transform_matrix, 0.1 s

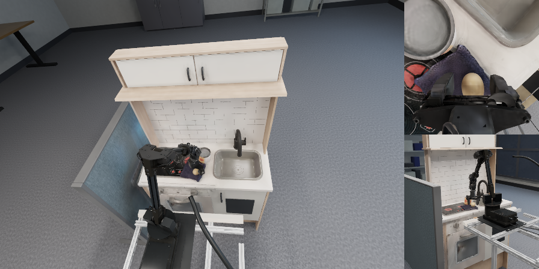R 290 -79 36, 2 -2 -100, -75 -67 0, 56. Camera -194 -258 829, 66 18 -73, 13 -98 -12
matrix: 0.666 -0.746 0.018 0.290 -0.746 -0.666 -0.023 -0.079 0.030 0.002 -1.000 0.036; gripper: 0.056

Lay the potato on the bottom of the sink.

matrix: 0.667 -0.745 0.010 0.286 -0.745 -0.667 -0.018 -0.077 0.020 0.004 -1.000 0.031; gripper: 0.017
